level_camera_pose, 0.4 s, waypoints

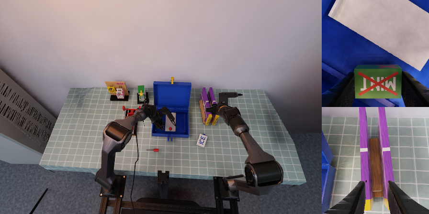R 280 855 494, -1 78 62, 100 1 1, 23. L -28 1019 482, 23 97 12, 48 0 -88, 48. Camera 1053, -2 86 50, 100 2 0
R570714374499578562600501501023 L493755370523597512548500412048

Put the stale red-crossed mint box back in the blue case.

R574705377501573569600502498023 L494756370523597512547500411060
